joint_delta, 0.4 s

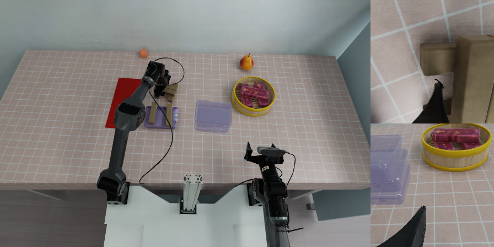R joints -2 1 1 -2 26 5, 169 -305 124, 91 -3 -40, -6 -100 -5, 100. L joints -17 141 -128 0 67 -90, 524 133 42, 22 -8 -97, 92 -30 24, 66. Camera -183 18 999, 46 0 -89, 1 -100 1

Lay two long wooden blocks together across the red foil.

L496483528501543506475
